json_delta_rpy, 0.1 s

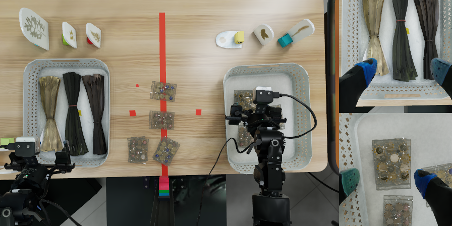R 316 -267 69, 46 -6 -89, -7 -100 3, 69. L 226 295 153, 57 -2 -82, -2 -100 1, 70. Camera 302 -13 855, 0 -1 -100, -3 -100 1

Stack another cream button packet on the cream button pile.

{"right": {"position": {"x": -7.9, "y": 12.9, "z": 1.1}, "rotation": {"roll": 0.4, "pitch": 1.4, "yaw": -0.2}, "grip": 0.74}}
